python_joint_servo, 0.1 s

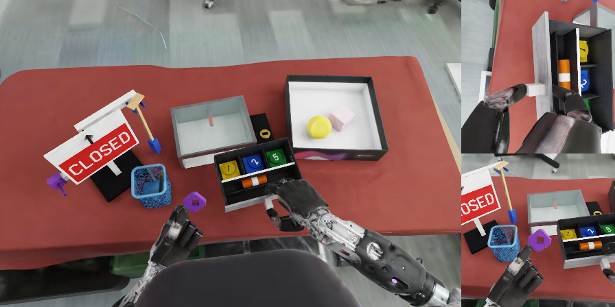R joints -12 -42 34 -125 52 35 32, 302 -123 103, 42 38 -82, 88 4 47, 31, tips 19 11 142, 21 67 145, 4 36 88, -12 31 84, -31 31 83. L joints -2 20 -43 -113 76 -14 1, 280 60 214, 52 -39 76, 79 -13 -60, 2, tips 14 30 138, 12 57 142, 15 37 84, 30 31 80, 47 27 75. Camera 98 -6 766, 46 -7 -89, -16 -99 -1
right.servo_j([-0.202, -0.741, 0.592, -2.178, 0.904, 0.605, 0.558])
right.gripper.move(0.031)
right.move_thumb(0.019, 0.011, 0.142)
right.move_index(0.021, 0.067, 0.145)
right.move_middle(0.004, 0.036, 0.088)
right.move_ring(-0.012, 0.031, 0.084)
right.move_little(-0.031, 0.031, 0.083)
left.servo_j([-0.041, 0.341, -0.747, -1.975, 1.318, -0.240, 0.023])
left.gripper.move(0.002)
left.move_thumb(0.014, 0.030, 0.138)
left.move_index(0.012, 0.057, 0.142)
left.move_middle(0.015, 0.037, 0.084)
left.move_ring(0.030, 0.031, 0.080)
left.move_little(0.047, 0.027, 0.075)

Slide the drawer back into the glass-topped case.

right.servo_j([-0.291, -0.544, 0.713, -2.016, 1.035, 0.698, 0.609])
right.gripper.move(0.000)
left.gripper.move(0.000)
